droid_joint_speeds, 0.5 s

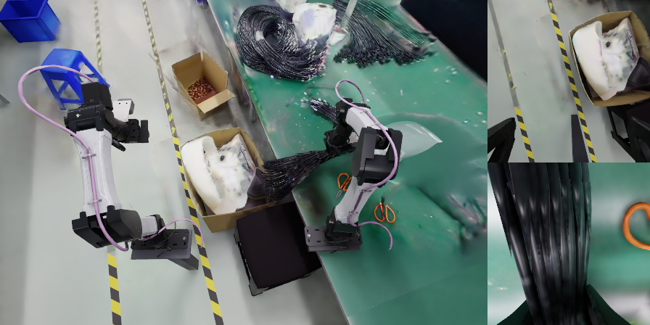R joints -7 107 75 -62 0 65, 320 -351 81, -7 1 -100, -95 -30 6, 28. L joints 14 74 90 -80 5 10, 269 358 308, 44 1 -90, 3 -100 0, 90. Camera -195 13 990, 47 -1 -88, -2 -100 0

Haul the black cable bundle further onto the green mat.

[-0.10, 0.17, 0.24, -0.13, -0.02, -0.06, 1.00, 0.00, 0.00, 0.00, 0.00, 0.00, 0.00, 0.00]
